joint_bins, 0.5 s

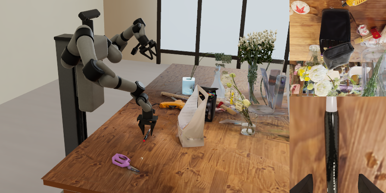R joints -54 40 -84 -106 -4 50 -48, 369 -109 18, 0 0 -100, 99 13 0, 39. L joints 46 77 110 -140 23 -68 -92, 278 254 344, 59 0 -81, 0 100 0, 89. Camera 917 -1653 821, -32 88 -34, 94 34 0

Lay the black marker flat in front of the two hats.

128 128 128 128 128 128 128 115 128 128 128 128 128 128 128 253
